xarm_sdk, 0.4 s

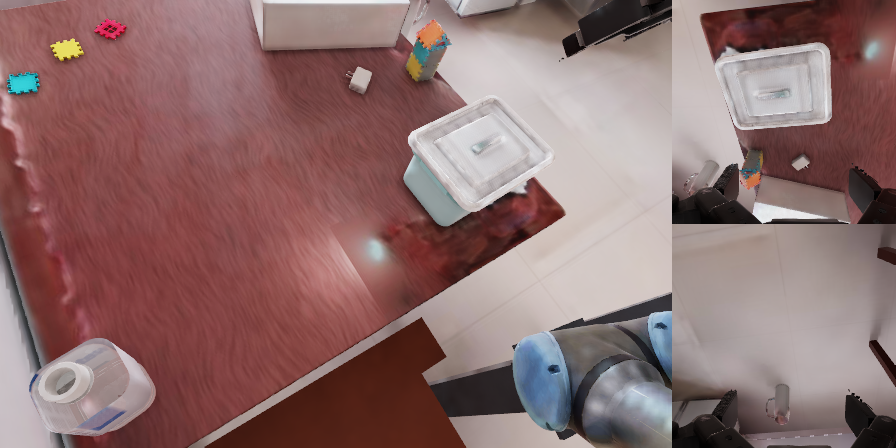R 370 -361 434, 47 -1 -88, -1 100 -1, 88. L 366 374 424, 43 -7 -90, -8 99 -11, 88. Camera 105 848 686, 38 -30 -88, -34 -93 17
right.set_servo_cartesian([370.4, -361.0, 433.9, -179.1, 27.9, -178.8])
right.set_gripper_position(850)
left.set_servo_cartesian([366.2, 374.3, 423.6, -173.2, 24.6, -172.8])
left.set_gripper_position(850)

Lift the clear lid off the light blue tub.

left.set_servo_cartesian([358.9, 406.5, 382.9, -153.2, 9.5, -152.4])
